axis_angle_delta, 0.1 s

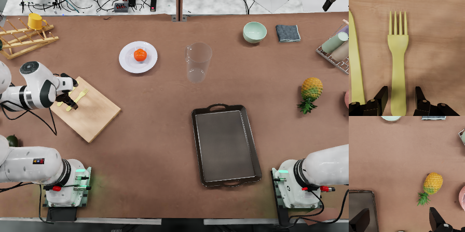R 520 -545 477, -10 1 -99, 8 -100 -2, 89. L 357 577 27, 0 1 -100, -56 -83 -1, 45. Camera -89 14 1026, 36 2 -93, 0 -100 -2

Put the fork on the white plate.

right gripper: 8.9
left position: 0.0 0.0 0.0; rotation: -0.76 0.33 0.57 0.2; gripper: 0.5
